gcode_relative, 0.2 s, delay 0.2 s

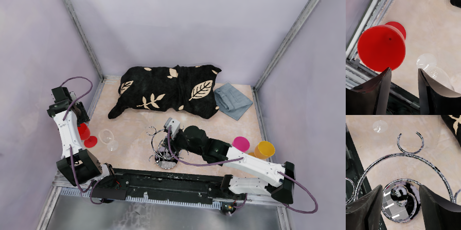R 149 20 274, 39 84 -38, 91 -41 3, 49. L 235 456 222, 41 27 -87, 55 -84 -1, 34. Camera -179 -30 1000, 54 3 -84, 8 -100 1

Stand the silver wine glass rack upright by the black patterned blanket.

T1 G91 G1 X0.0 Y0.0 Z0.0 A0.0 B0.0 C0.0 S0.0
T2 G91 G1 X0.0 Y0.0 Z0.0 A0.0 B0.0 C0.0 S34.3
